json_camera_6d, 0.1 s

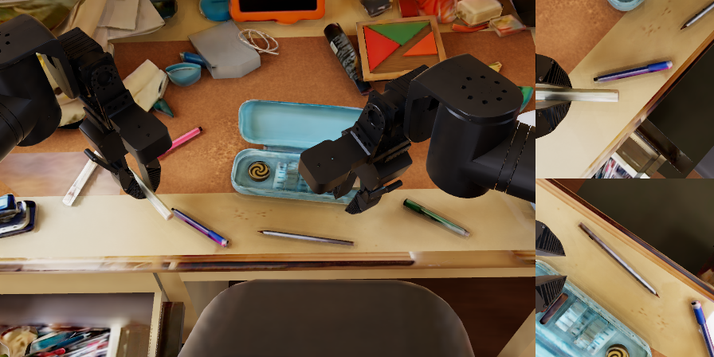R 118 27 935, -16 50 85, -55 -76 34, 20. L -186 11 966, 15 65 74, -76 56 -34, 13. Camera 860, -5 -54 -84
{"right": {"position": [0.118, 0.027, 0.935], "rotation": [-0.820, 0.415, -0.395, -0.551, -0.761, 0.344], "gripper": 0.020}, "left": {"position": [-0.186, 0.011, 0.966], "rotation": [0.635, 0.513, -0.578, -0.758, 0.558, -0.338], "gripper": 0.013}}

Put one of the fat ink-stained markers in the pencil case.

{"right": {"position": [0.115, 0.050, 0.915], "rotation": [-0.940, 0.131, -0.314, -0.264, -0.863, 0.431], "gripper": 0.025}, "left": {"position": [-0.109, 0.004, 0.963], "rotation": [0.776, 0.377, -0.506, -0.608, 0.663, -0.438], "gripper": 0.006}}
